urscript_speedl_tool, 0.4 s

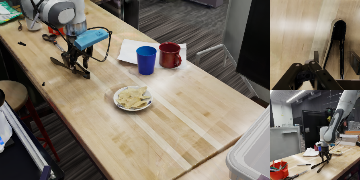R -224 670 1045, 0 100 0, -67 0 -74, 56. Camera 690, 0 60 80, 100 0 0

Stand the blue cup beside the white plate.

speedl(in_tool([0.000, 0.000, 0.000, 0.00, 0.00, 0.00]), a=5)
rq_move(0)
